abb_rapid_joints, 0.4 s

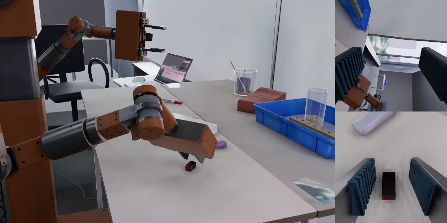R joints 98 -70 -65 -95 56 88 -58, 435 -401 37, 53 48 -70, 67 -74 0, 35. L joints -75 -120 142 -124 11 48 -72, 445 -75 292, 71 -71 -6, 9 0 100, 61. Camera 144 -1127 401, 28 91 -30, 96 -29 0
T_ROB_R: MoveAbsJ [98.2,-69.7,-65.2,-95.2,55.7,88.4,-57.7], vmax, fine, tool0;
T_ROB_R: g_MoveTo 34.7;
T_ROB_L: MoveAbsJ [-75.2,-119.6,142.2,-123.7,10.8,48.5,-71.7], vmax, fine, tool0;
T_ROB_L: g_MoveTo 61.3;

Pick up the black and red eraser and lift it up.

T_ROB_R: MoveAbsJ [98.0,-70.2,-65.6,-94.7,55.1,87.7,-58.0], vmax, fine, tool0;
T_ROB_R: g_MoveTo 33.2;
T_ROB_L: MoveAbsJ [-75.3,-119.6,142.2,-123.6,10.7,48.6,-71.6], vmax, fine, tool0;
T_ROB_L: g_MoveTo 61.0;
